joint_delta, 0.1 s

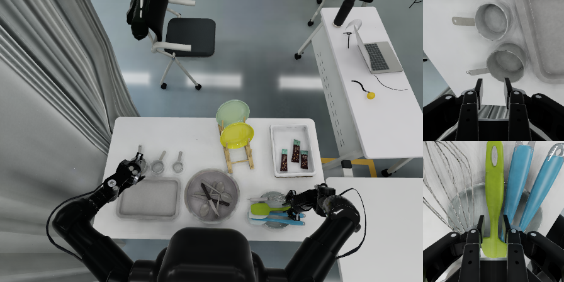R joints 77 -37 -57 66 -128 -21 26, 284 -348 60, -1 26 -97, -100 -4 0, 30. L joints -62 50 -10 -85 16 20 44, 443 358 166, 45 14 -88, -85 37 -37, 30. Camera 75 -9 1268, 41 2 -91, 4 -100 -1

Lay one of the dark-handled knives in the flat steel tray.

R526484492525493504506499 L500500500500500500500499
